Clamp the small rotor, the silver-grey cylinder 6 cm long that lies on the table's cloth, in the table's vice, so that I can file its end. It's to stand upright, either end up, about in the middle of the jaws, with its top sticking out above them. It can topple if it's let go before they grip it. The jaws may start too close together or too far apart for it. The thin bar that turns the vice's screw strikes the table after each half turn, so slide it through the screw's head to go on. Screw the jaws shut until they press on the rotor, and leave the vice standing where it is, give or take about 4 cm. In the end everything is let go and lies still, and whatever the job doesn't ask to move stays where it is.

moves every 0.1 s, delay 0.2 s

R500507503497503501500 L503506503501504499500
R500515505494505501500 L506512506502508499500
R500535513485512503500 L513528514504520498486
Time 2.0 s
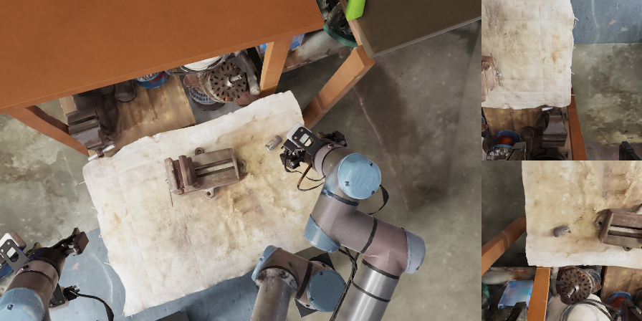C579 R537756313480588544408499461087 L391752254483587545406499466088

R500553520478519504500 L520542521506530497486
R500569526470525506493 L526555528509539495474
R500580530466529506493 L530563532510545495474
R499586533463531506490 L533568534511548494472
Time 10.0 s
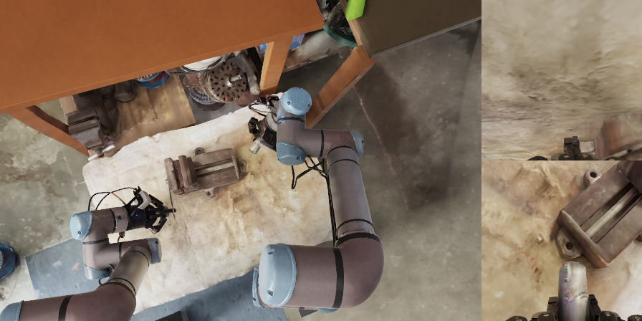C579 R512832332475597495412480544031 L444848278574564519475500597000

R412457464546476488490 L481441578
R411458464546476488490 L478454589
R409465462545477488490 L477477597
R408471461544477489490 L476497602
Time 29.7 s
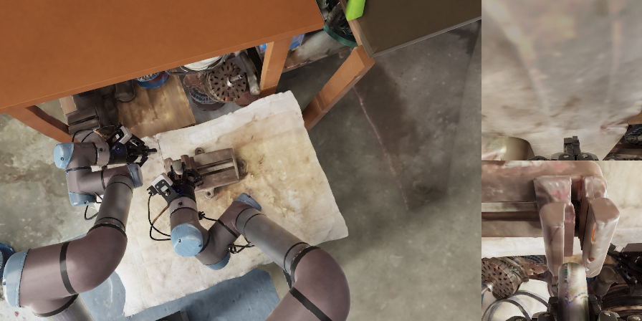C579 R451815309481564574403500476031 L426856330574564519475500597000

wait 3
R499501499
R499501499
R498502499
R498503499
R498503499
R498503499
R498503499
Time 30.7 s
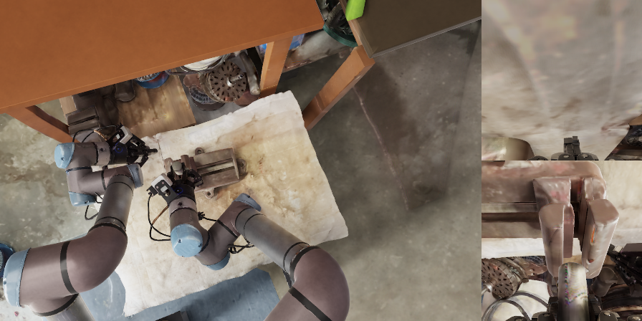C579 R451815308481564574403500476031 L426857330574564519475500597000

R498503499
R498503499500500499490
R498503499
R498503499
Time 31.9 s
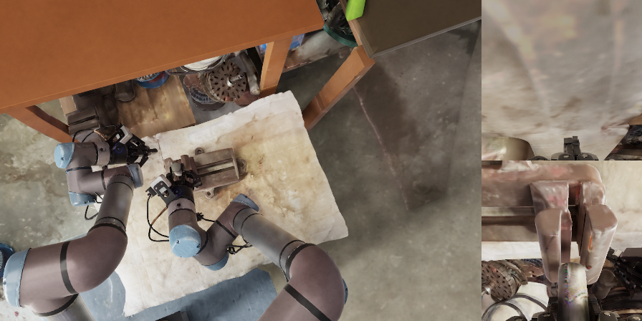C579 R450817308482565574403501476031 L426857330574564519475500597000

R500505500
R500505499
R500505499
R500505499
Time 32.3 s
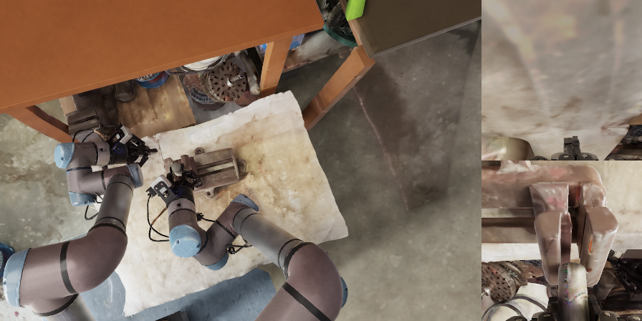C579 R450818308482565574403501476031 L426857330574564519475500597000

R500505499
R500505500
R500505500
R500505500
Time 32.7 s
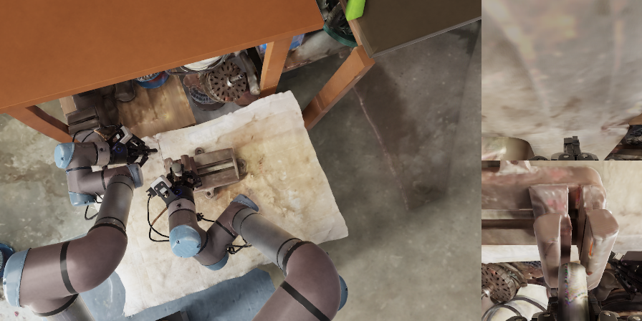C579 R450819308482565574403501476031 L426857330574564519475500597000

R501505499
R501505499
R501505499
R500505500
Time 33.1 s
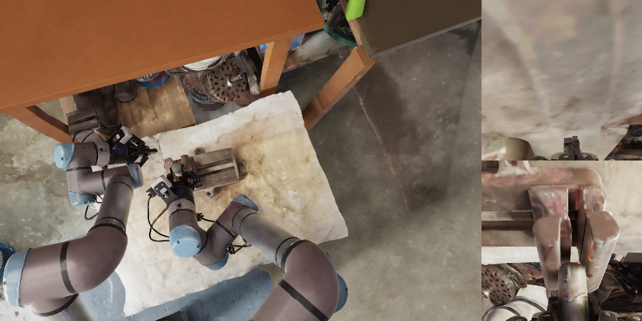C579 R450820308482565574403501476031 L426857330574564519475500597000

R500505500
R500505500
R500505500
R500505499
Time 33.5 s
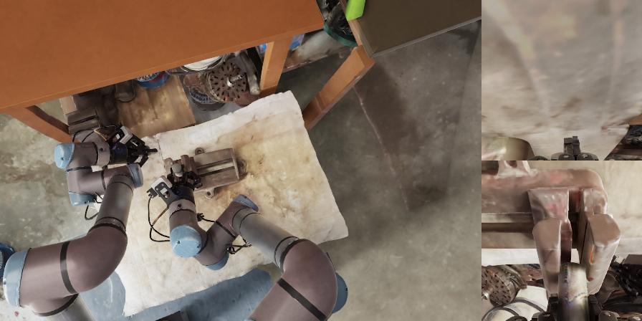C579 R450821308482565574403501476031 L426857330574564519475500597000

R500505499
R500504499
R500504499
R500504500
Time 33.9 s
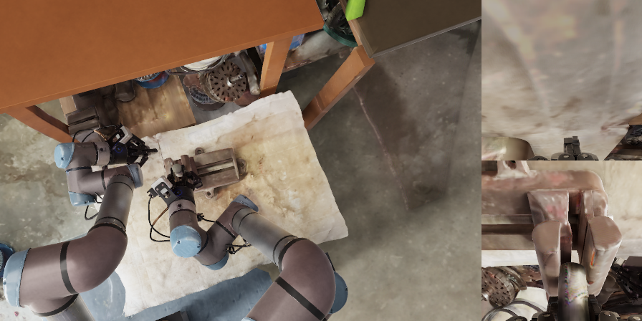C579 R450822308482565574403501476031 L426857330574564519475500597000

R500504500
R500504500
R500503500
R500502499
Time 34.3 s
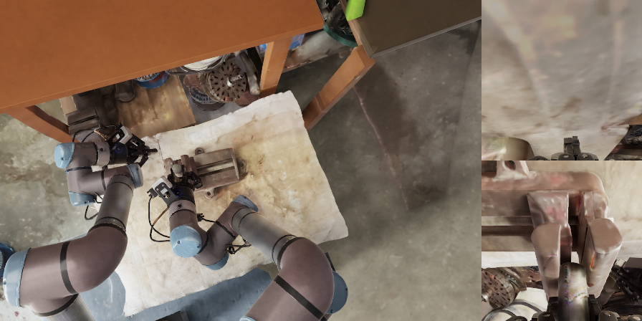C579 R450823308482565574403501476031 L426857330574564519475500597000

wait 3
L509500502
L518501505
L519499505
L518499504
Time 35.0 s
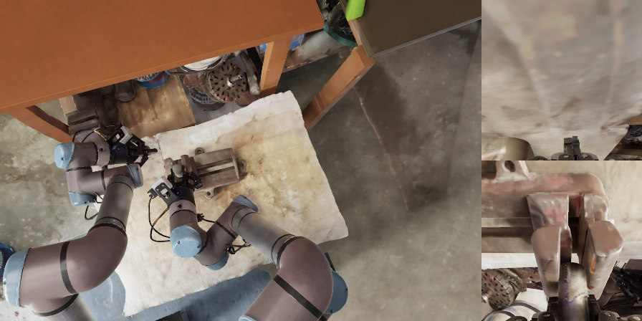C579 R450824308482565574403501476031 L426857330574564519475500597000

L513475498
L510451492
L511431478
L513420465
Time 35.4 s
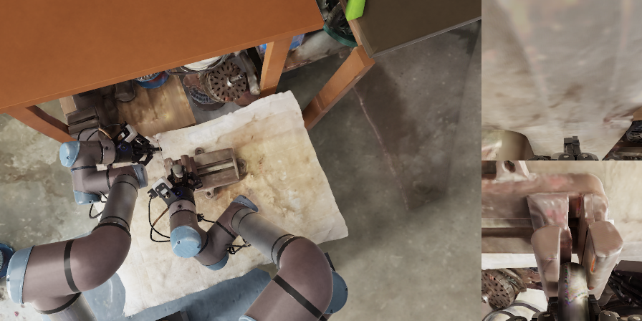C579 R450824308482565574403501476031 L430855331574564519475500597000

L517423448
L520429434
L524445420
L527460410
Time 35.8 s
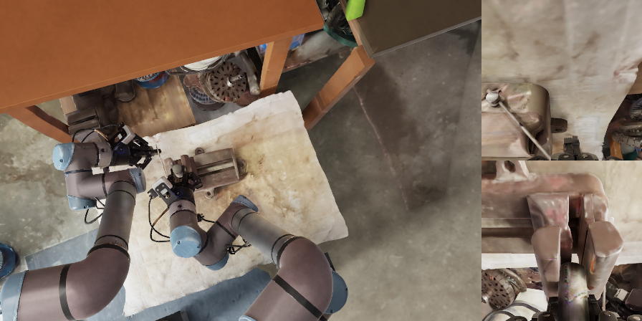C579 R450824308482565574403501476031 L433838324574564519475500597000

L530482403
L531500399
L530525402
L529544406
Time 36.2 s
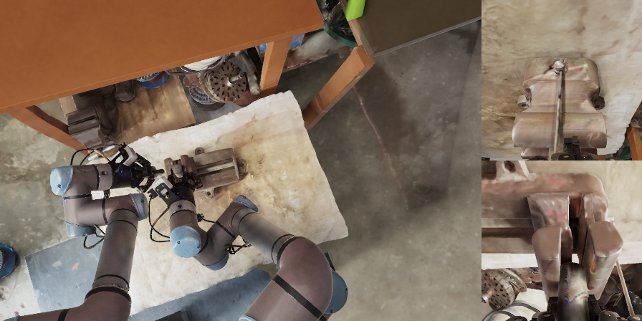C579 R450824308482565574403501476031 L439827303574564519475500597000

L524566419
L520582431
L514575450
L510564465
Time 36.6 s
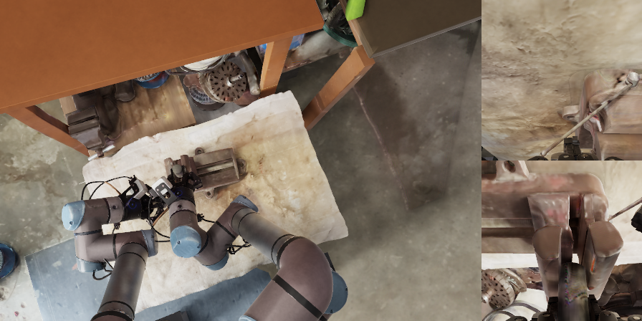C579 R450824308482565574403501476031 L445836281574564519475500597000

L507542475
L505526480
L509514468
L512506454
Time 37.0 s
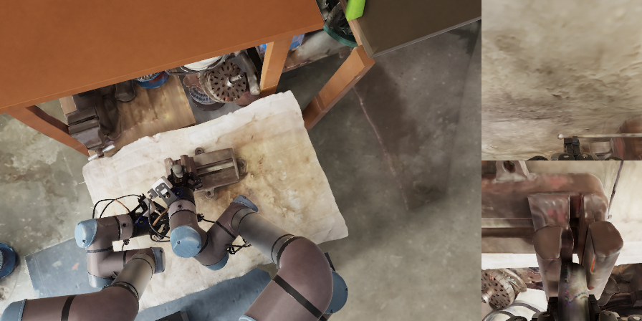C579 R450824308482565574403501476031 L448852272574564519475500597000

L511509461
L508513472
L498511508
L489510539
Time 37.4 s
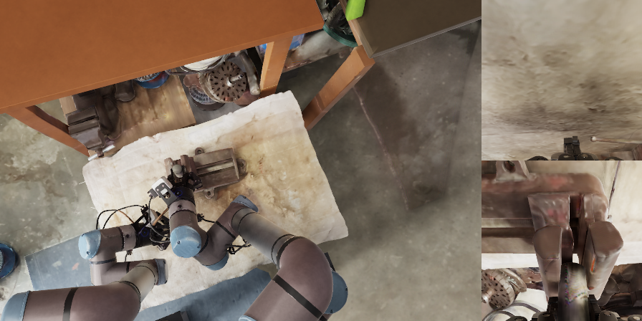C579 R450824308482565574403501476031 L450855263574564519475500597000

L480506565
L473503582
L470500587
L469499588
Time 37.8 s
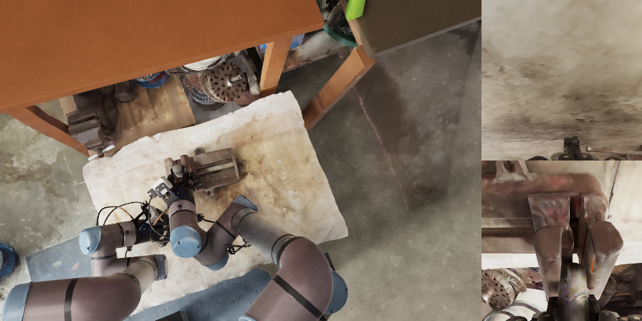C579 R450824308482565574403501476031 L448857270574564519475500597000

L474498574
L480498560
L475498536
L468498517
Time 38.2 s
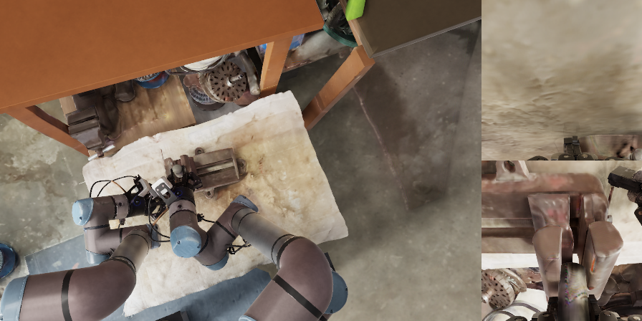C579 R450824308482565574403501476031 L441857290574564519475500597000

L467499529
L467499547
L477500569
L486501586
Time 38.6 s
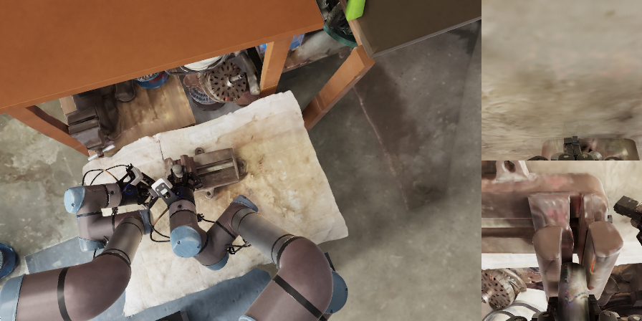C579 R450824308482565574403501476031 L435857298574564519475500597000

L493501593
L498501596
L503476568
L505451539
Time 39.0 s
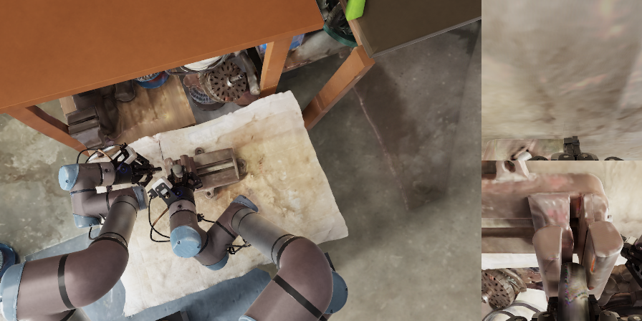C579 R450824308482565574403501476031 L430857317574564519475500597000

L509431504
L512417478
L517419453
L521426435
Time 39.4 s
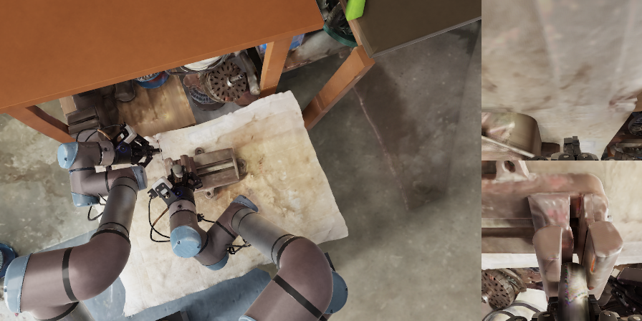C579 R450824308482565574403501476031 L431848329574564519475500597000

L525443418
L528458407
L531483400
L532502396
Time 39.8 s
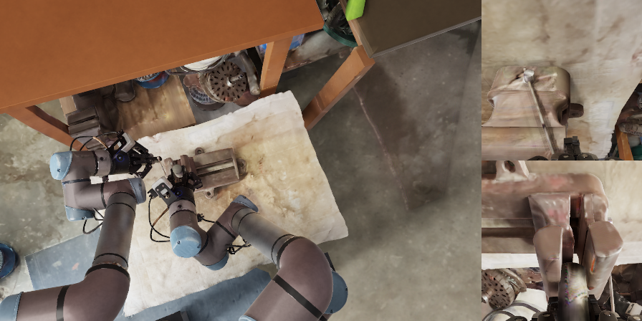C579 R450824308482565574403501476031 L435830315574564519475500597000

L531529399
L529549404
L524572419
L519589432
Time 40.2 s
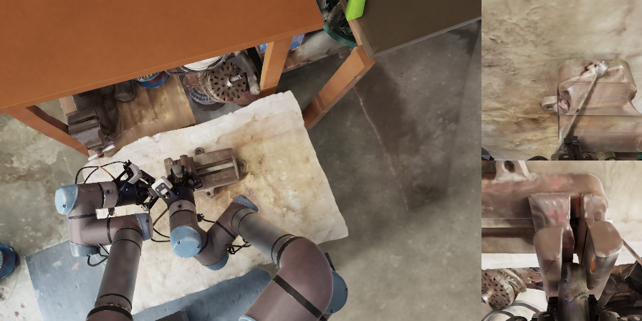C579 R450824308482565574403501476031 L442829291574564519475500597000

L513578453
L509561469
L505538481
L503522490
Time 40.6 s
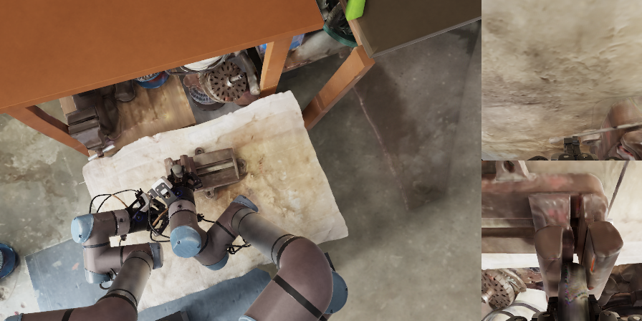C579 R449824308482565574403501476031 L447848274574564519475500597000

L502511495
L501506497
L501503498
L501502499
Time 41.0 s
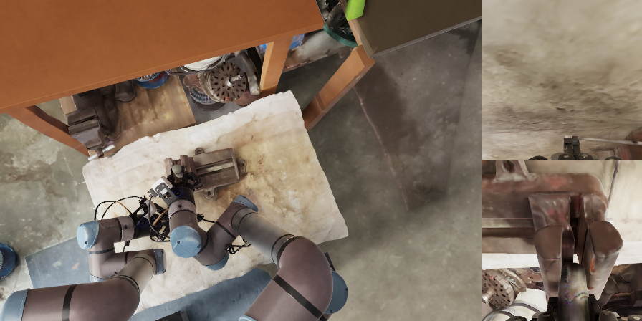C579 R449824308482565574403501476031 L448855271574564519475500597000

hold
hold
hold
hold
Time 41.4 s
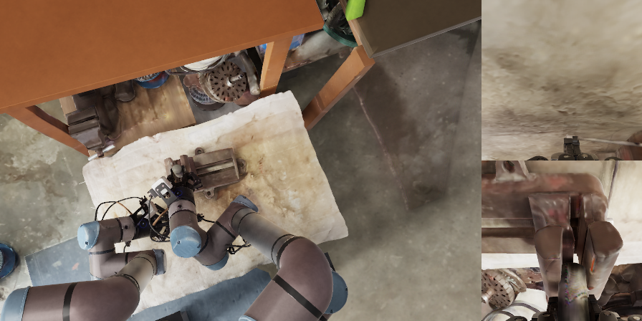C579 R449824308482565574403501476031 L448856271574564519475500597000

hold
R500499500
R500498500
hold
R500497500
R500496501
R500500500
hold
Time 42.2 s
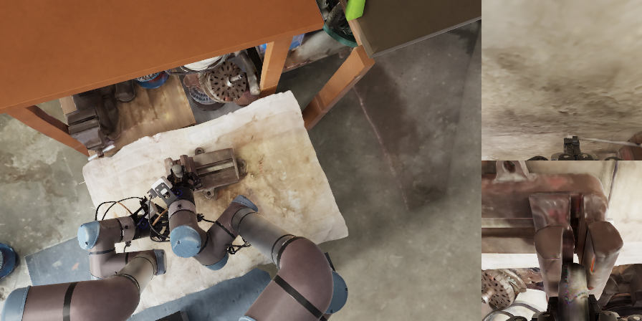C579 R449824308482565574403501476031 L448856271574564519475500597000

hold
hold
R500500500500500500530 L495496499
R500500500500500500530 L490494497
R500500500500500500530 L477483494
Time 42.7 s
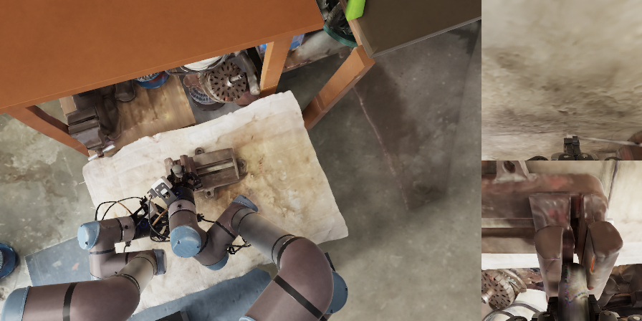C579 R449824308482565574403501476031 L448856271574564519475500597000

R500500500500500500530 L465474490
R501495496500500500531 L454465487500500501540
R502491492499500500516 L447458485500500501540
R505478482499500500513 L452462486500500500540
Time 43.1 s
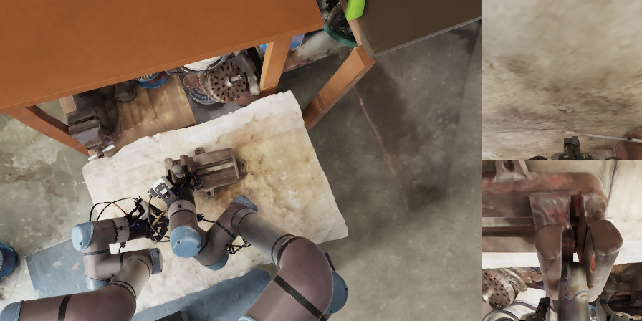C579 R449823308482564574403501476054 L443852270574564519475500597000

R507466473499500499513 L460467488500500500540
R509457466500500499522 L473477492500500500540
R510450461500500499521 L484486495500500500540
R510456465500500500518 L491492497500500500540
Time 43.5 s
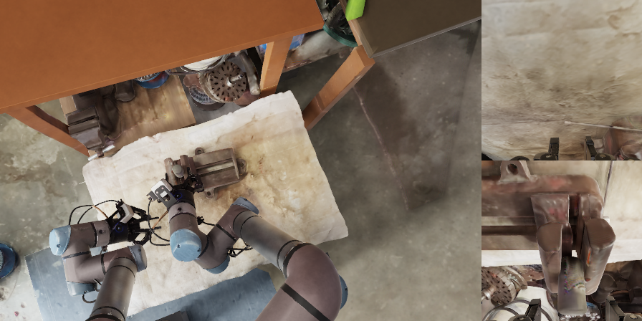C579 R450819304482565574403501476066 L432843267574565519475500597034

R509463471500500500514 L496497498500500500540
R506476480500500500507 L498499499500500500540
R504486488 L499500500500500500527
R503493493 L499500500500500500512
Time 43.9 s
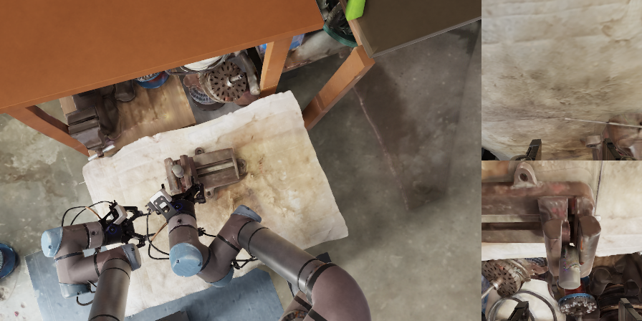C579 R452808296482565574403501476085 L429841266574565519475500597069

R502497496 L500500500500500500507
R501499498
hold
hold
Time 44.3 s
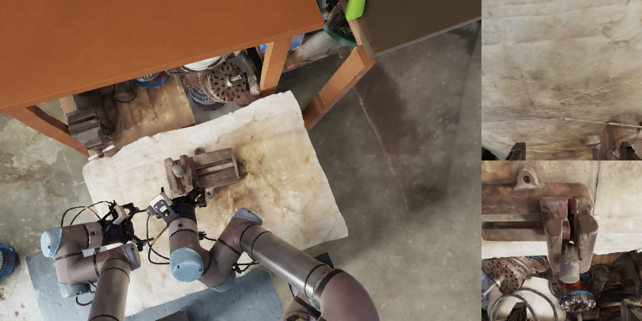C579 R453805294482564574403501476087 L429841266574565519475500597088

hold
hold
hold
hold
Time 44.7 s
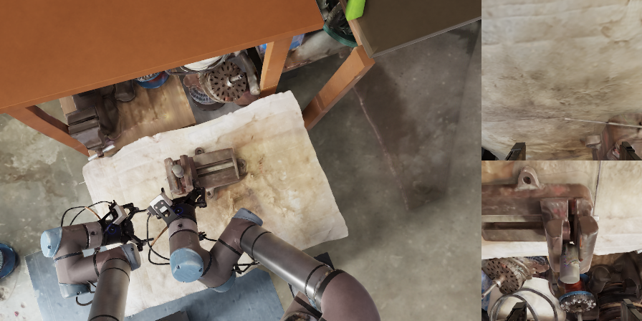C579 R453805294482565574403501476087 L429841266574565519475500597088

hold
hold
hold
hold
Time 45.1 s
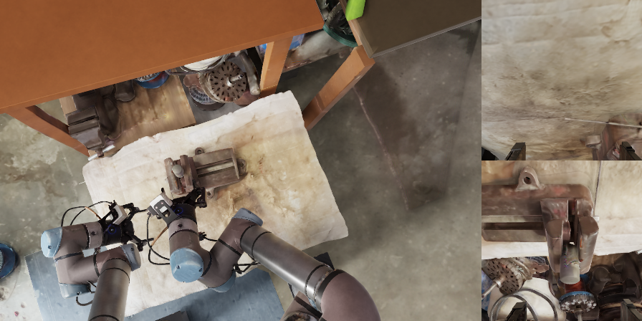C579 R453805294482565574403501476087 L429841266574565519475500597088

hold
hold
hold
hold
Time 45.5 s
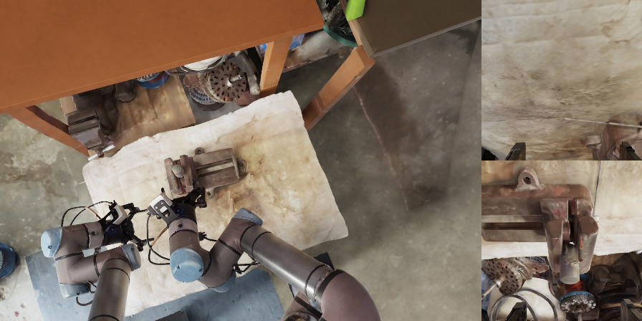C579 R453805294482565574403501476087 L429841266574565519475500597088

hold
hold
hold
hold
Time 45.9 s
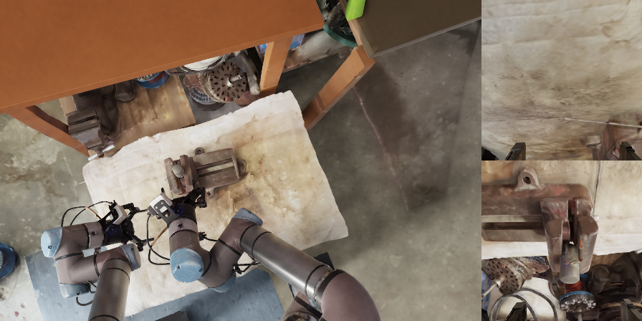C579 R453805294482565574403501476087 L429841266574565519475500597088

done
